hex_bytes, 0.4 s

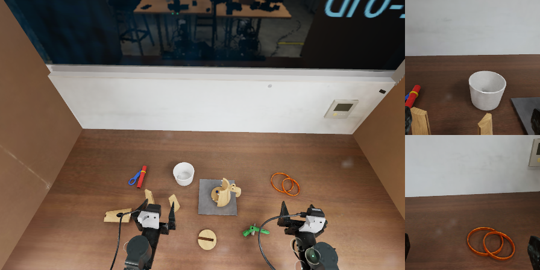R 337 689 281, 10 5 99, 99 4 -11, 93. L -146 703 295, 12 9 99, 99 -1 -12, 93. Camera 889, 1 75 66, 100 -1 0

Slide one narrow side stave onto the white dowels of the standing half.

8776FF88CA8776876559A7CC80D8647295AB8B2A82
